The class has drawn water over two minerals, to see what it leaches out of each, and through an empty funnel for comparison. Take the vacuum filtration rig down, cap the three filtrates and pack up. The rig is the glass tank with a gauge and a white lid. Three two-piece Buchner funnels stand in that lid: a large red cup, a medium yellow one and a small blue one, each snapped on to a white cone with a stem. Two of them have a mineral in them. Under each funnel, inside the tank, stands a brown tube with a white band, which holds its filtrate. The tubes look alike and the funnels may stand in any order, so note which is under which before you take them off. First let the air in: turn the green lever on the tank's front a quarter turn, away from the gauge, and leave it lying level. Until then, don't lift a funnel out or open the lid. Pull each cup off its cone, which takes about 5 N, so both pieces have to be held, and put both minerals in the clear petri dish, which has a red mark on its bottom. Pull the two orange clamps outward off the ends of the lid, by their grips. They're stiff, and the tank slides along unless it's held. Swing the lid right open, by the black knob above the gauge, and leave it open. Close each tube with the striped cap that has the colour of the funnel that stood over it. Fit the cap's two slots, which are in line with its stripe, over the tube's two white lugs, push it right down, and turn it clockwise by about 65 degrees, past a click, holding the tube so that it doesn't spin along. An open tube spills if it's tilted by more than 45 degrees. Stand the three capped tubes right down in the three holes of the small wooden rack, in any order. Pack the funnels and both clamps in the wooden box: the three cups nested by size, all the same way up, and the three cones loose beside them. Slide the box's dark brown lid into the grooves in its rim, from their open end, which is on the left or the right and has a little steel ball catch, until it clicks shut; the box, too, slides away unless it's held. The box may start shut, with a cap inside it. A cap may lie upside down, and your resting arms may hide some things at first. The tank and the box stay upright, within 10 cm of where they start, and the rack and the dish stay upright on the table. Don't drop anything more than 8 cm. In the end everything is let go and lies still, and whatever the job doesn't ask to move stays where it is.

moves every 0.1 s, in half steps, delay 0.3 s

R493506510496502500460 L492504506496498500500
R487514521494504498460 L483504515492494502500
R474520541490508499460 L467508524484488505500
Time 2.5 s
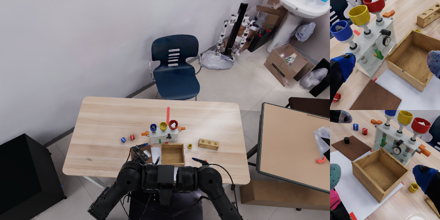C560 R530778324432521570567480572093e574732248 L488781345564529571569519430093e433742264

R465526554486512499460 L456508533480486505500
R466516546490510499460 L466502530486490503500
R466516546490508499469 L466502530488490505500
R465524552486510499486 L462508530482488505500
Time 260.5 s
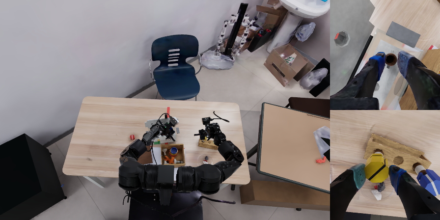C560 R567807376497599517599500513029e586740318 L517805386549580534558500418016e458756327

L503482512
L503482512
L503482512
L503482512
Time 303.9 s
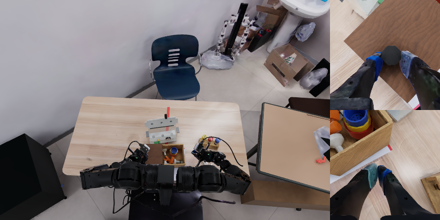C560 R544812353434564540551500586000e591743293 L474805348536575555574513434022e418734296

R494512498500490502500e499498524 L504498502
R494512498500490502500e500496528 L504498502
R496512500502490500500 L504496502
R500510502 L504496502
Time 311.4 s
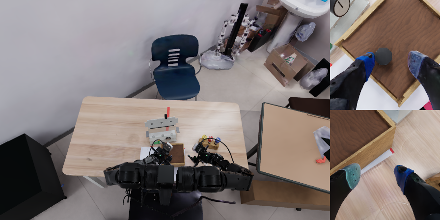C560 R542810353439564547562502578049e594738295 L508808348545576546573499431043e436757303

R534468506496530492500 L429476524502486498500
R532474504496526492500 L435482524502488498500
R534474506498526492500 L433484526502488498500
R534474506498526492500 L433484524502488498500
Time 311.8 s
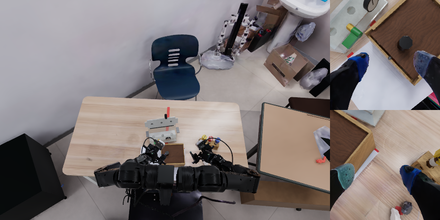C560 R548801355454566559581503559059e598730292 L496801351542575551577500437058e428749301

R532476504496526492500 L433484524502488500500
R526486503496516492500 L459492512500492500500e487480485
R520492501498508492500 L466494510500494500500e491486486
R524496501498508492500 L466496510500494498500
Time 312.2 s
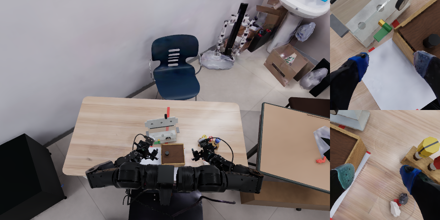C560 R551796357466568565590502544059e599726291 L484797356540573556582499443058e422742298

R522496501498508494500 L461496512500492498500
R522498501498508494500 L464496510500492500500
R522498501498508492500 L472496508
R522498501498506492500 L480498505
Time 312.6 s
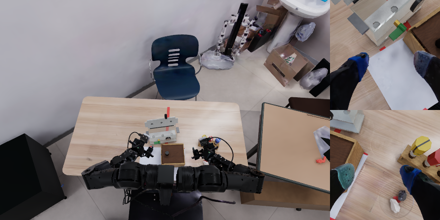C560 R552793357470568567592502539059e600725291 L477795359538571559584499446058e420738296

R520500499498504494500 L482498505500496500500
R520502499498504494500 L484498503
R518502499498502494500 L484500503498496500500
R518502499498502494500 L482500503498496500500
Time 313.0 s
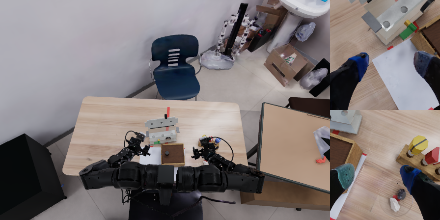C560 R553793357472569567593502536059e600724291 L473794361537571560586500448058e418735296

R518502501500504494500 L484498503
R512504499 L488500501
R508502500 L494502498
R506502500 L498502498
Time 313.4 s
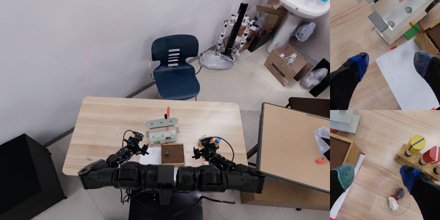C560 R554792357473569567593501536059e600724291 L470794362536571561586500450058e418734296

hold
hold
hold
hold
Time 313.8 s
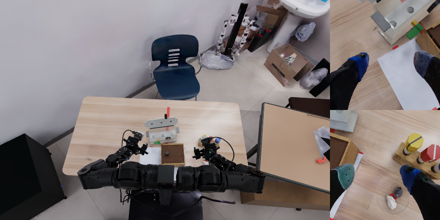C560 R555793357474570567594501535059e600723291 L469793362535571561587500450058e417733296

hold
hold
hold
hold
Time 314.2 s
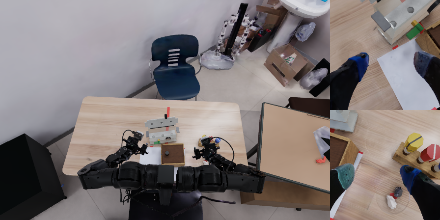C560 R555793357475570567594500535059e600723291 L469794362535571561587499450058e417733296

hold
hold
hold
hold
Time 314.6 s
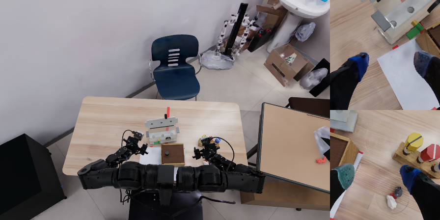C560 R555793357475570567594500535059e600723291 L469794362535571561587499450058e417733296

hold
hold
hold
hold
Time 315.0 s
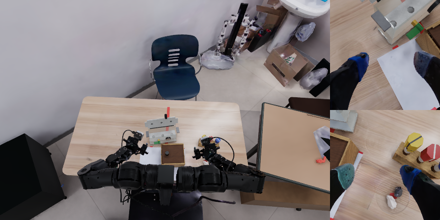C560 R555793357475570567594500535059e600723291 L469794362535571561587499450058e417733296

done
